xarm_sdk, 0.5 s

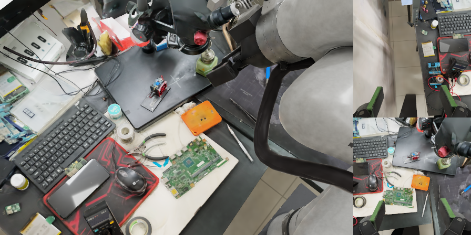R 350 -358 397, 51 2 -86, 1 -100 -1, 91. L 347 236 387, 47 3 -88, 0 -100 -3, 91. Camera 136 -3 958, 31 -32 -89, -72 -70 0
right.set_servo_cartesian([350.3, -357.9, 397.0, -179.1, -30.4, 0.2])
right.set_gripper_position(850)
left.set_servo_cartesian([347.0, 236.0, 387.2, -178.0, -28.3, -1.1])
left.set_gripper_position(850)

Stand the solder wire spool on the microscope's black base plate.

right.set_servo_cartesian([374.3, -336.8, 355.1, -181.6, -26.6, 10.1])
